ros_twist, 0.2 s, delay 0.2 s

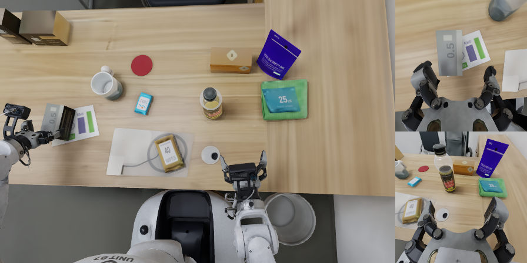R 352 -255 190, 95 11 -30, 12 -99 1, 120. L 437 430 125, 56 -8 -83, -14 -99 0, 108. Camera 305 -200 936, 14 10 -98, 1 -99 -10

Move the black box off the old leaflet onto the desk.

right_twist: {linear: {x: 0.000, y: 0.000, z: 0.000}, angular: {x: 0.00, y: 0.00, z: 0.00}}
right_gripper: {position: 0.120}
left_twist: {linear: {x: -0.003, y: 0.032, z: -0.015}, angular: {x: 0.00, y: 0.00, z: 0.00}}
left_gripper: {position: 0.109}
